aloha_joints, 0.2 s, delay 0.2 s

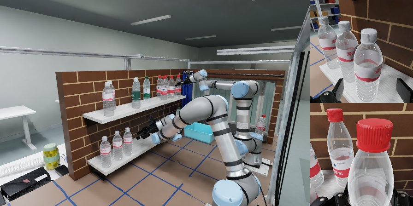R joints 68 -84 85 -154 -72 -9, 743 -434 578, 91 -3 -42, -3 -100 -1, 61. L joints -108 -119 -102 -3 141 -38, 686 236 259, 67 62 -42, 68 -74 0, 88. Camera -125 1032 774, 61 -76 -22, -78 -62 0
[-1.879, -2.084, -1.774, -0.053, 2.467, -0.662, 1.00, 1.192, -1.470, 1.486, -2.691, -1.248, -0.153, 0.70]

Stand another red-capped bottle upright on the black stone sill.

[-1.879, -2.084, -1.774, -0.053, 2.467, -0.662, 1.00, 1.148, -1.596, 1.497, -2.570, -1.209, -0.174, 0.24]
